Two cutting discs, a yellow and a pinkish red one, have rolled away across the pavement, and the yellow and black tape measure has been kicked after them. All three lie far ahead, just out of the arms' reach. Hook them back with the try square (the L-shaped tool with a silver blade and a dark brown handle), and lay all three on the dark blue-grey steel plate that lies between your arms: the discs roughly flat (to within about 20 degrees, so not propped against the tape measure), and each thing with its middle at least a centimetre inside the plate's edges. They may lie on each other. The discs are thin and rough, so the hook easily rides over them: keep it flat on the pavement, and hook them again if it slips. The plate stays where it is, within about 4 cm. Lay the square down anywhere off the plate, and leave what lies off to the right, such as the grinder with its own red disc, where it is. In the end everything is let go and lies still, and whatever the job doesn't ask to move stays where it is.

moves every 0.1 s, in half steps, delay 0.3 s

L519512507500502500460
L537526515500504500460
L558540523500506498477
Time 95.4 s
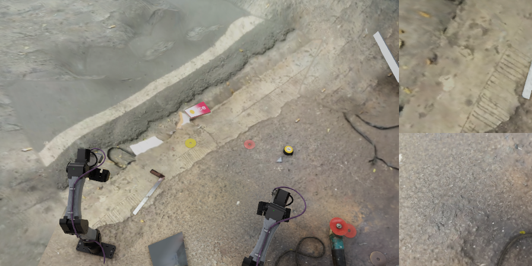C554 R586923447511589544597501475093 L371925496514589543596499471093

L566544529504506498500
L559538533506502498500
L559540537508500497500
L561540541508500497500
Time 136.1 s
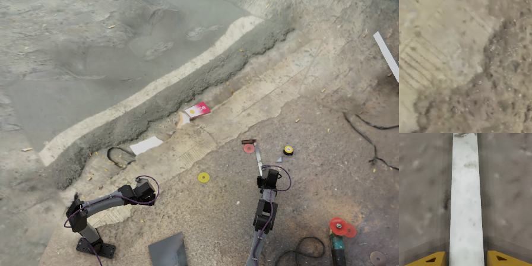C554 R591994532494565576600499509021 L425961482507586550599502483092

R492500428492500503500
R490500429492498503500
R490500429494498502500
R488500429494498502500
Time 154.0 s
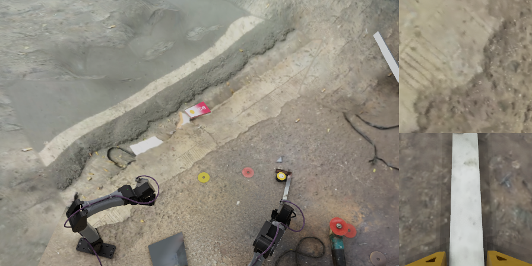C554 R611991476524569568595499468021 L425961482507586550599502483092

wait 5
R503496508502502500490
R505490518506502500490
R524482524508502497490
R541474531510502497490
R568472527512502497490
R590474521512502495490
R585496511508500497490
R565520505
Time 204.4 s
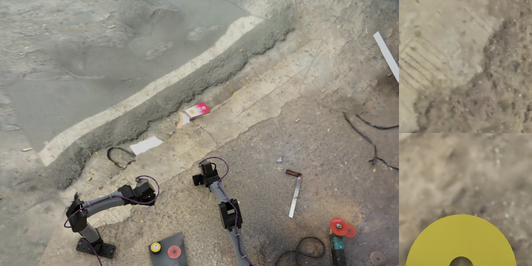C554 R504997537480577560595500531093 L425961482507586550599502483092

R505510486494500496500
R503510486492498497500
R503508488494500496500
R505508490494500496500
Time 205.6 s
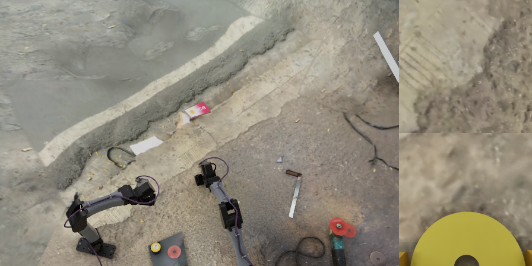C554 R505997536480577560595500531068 L425961482507586550599502483092

R499444468496492498490
R496422450500486500490
R485410437504482504490
R471398440511480507490
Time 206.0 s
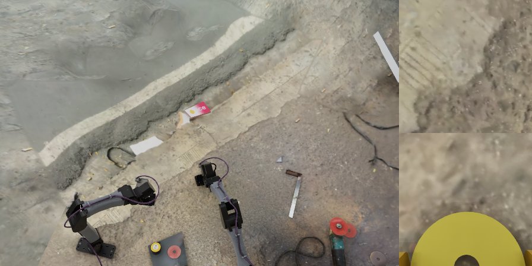C554 R505997534481579558595499532068 L425961482507586550599502483092

R452390452519478513490
R445392486527480516490
R435384495532480520490
R433376495536480523490
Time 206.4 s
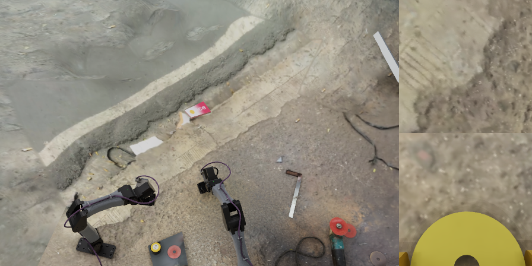C554 R509996519485588546593497536068 L425961482507586550599502483092

R430374481534478523490
R432374507538482525490
R425374512540482527490
R424380502538480527490
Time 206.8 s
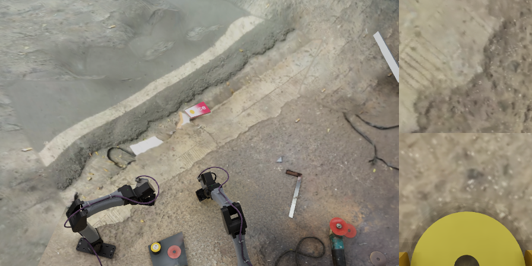C554 R506994506483590540590498544068 L425961482507586550599502483092

R422386482536478527490
R426388504538482529490
R422386506539482531490
R420386504539482531490
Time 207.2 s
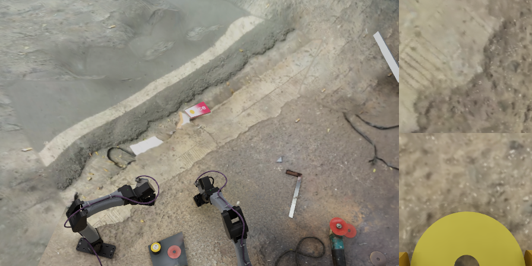C554 R502990496480590538586498551068 L425961482507586550599502483092

R417390487536480529490
R420392502537482531490
R418392501537482531490
R419396496537482533490
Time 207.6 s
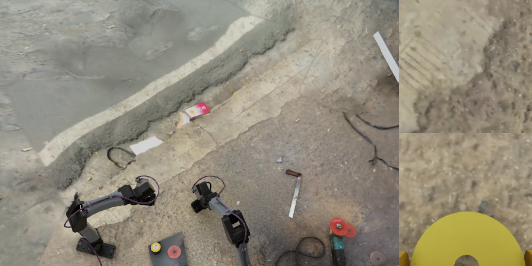C554 R498988486476590535582499557068 L425961482507586550599502483092

R416400479535480531490
R419400496535484531490
R416400499535484533490
R417404495533484536490
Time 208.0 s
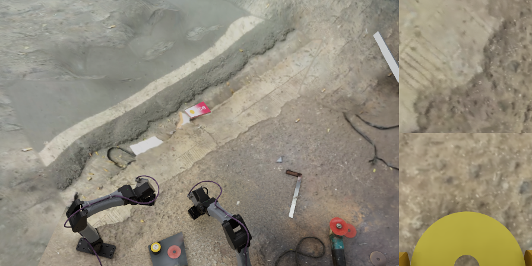C554 R494985476473590533578500563068 L425961482507586550599502483092

R416408475531482534490
R419406492531486534490
R415406493531486536490
R417410489529488538490
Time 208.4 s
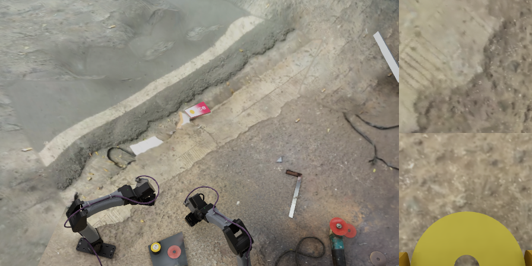C554 R489984466470590531572500569068 L425961482507586550599502483092

R415416471527484536490
R419414488527488536490
R415414489527490538490
R417418485527492540490
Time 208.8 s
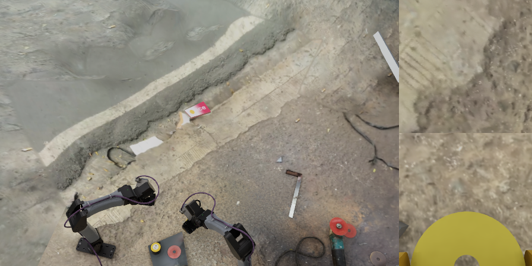C554 R485983456467590529565500576068 L425961482507586550599502483092

R415422467525490538490
R417418485523492538490
R417420489523494540490
R419424484523494540490
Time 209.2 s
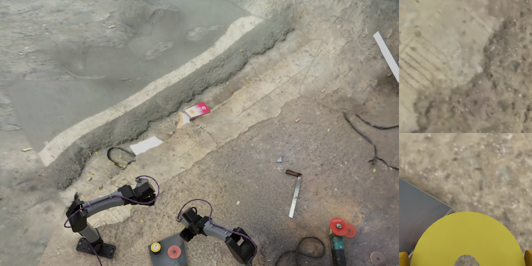C554 R481983445464590525558500581068 L425961482507586550599502483092

R419430470523492540490
R418426480521492540490
R421426492521496542490
R424428504521500542490
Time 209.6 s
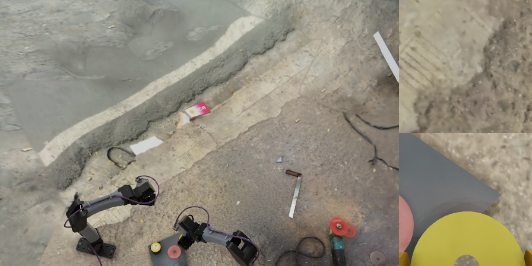C554 R477984435462590522552501586068 L425961482507586550599502483092

R426430502519500543490
R424428502519498543490
R424426508520500545490
R425424514520502545490
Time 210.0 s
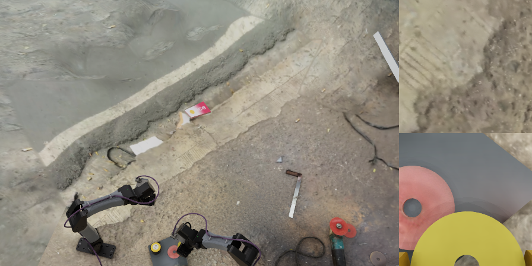C554 R476986427461590520547500589068 L425961482507586550599502483092

R425424516517502543490
R425422518517502543490
R425422516517502543490
R427424514517502543490
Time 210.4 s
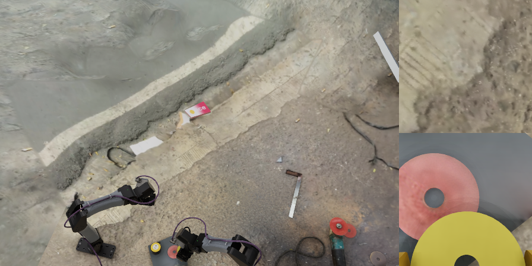C554 R475987422460590519544500590068 L425961482507586550599502483092

R427424518517502543490
R428422524515504543490
R428420530515504543490
R428420530515504543490
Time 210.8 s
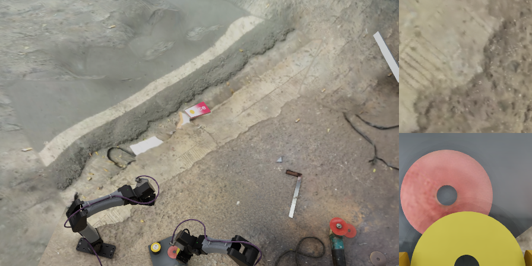C554 R474988420460590519542500591068 L425961482507586550599502483092

R428420530515504543490
R428420530515504543490
R432424529515504541490
R438436525513502535490
R448450522512502529490
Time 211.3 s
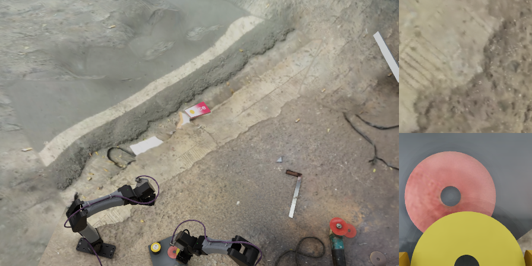C554 R474987420458589519542500591068 L425961482507586550599502483092

R455460518510500523490
R463468513507500517490
R473474510507498513490
R485486507505498508490
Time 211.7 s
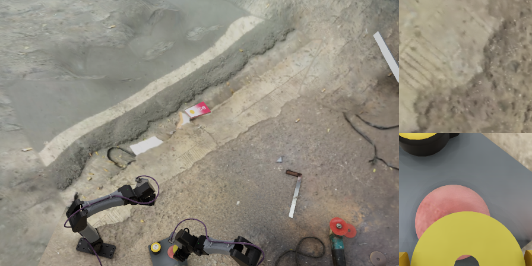C554 R470982422450583523544501590068 L425961482507586550599502483092

R494496502
hold
R504504500
R504504500
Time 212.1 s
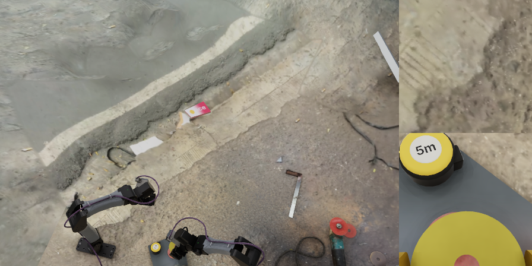C554 R466978423444579526544502590068 L425961482507586550599502483092

R504504498
R504504498
R504504500
R504504500
R504504500
R504504500
R504524500
R504544500
R504560500
R508578497
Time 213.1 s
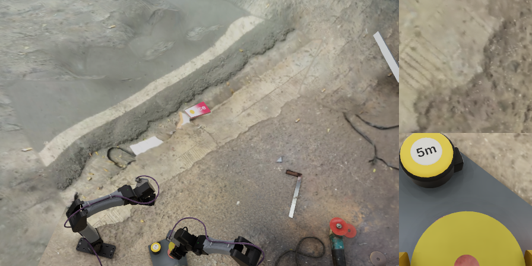C554 R465978423444579526544501590068 L425961482507586550599502483092

R508578497496502494490
R508570497496502494490
R506550498
R506540498
